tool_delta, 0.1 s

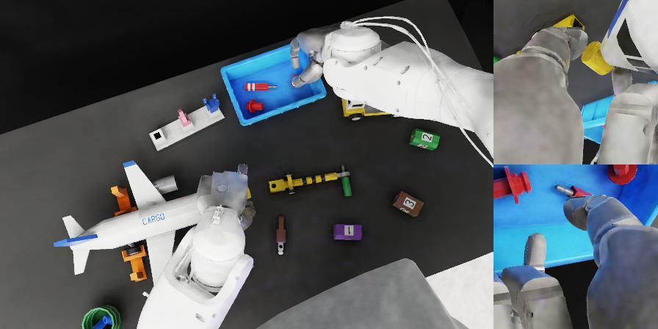R 104 918 387, -23 95 -20, -7 -22 -97, 27, tips -42 -81 195, -38 -114 195, -19 -80 96, 0 -82 92, 20 -87 81. L -5 909 129, 16 99 5, -29 0 96, 31, tips -43 81 196, -42 121 198, -17 78 100, 1 80 93, 21 83 84. Camera 998, 0 98 20, 100 0 0

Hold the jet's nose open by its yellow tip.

R500500500500500500502t500499500i500500500 L500500502500500500499t500500500i500501500m500500500
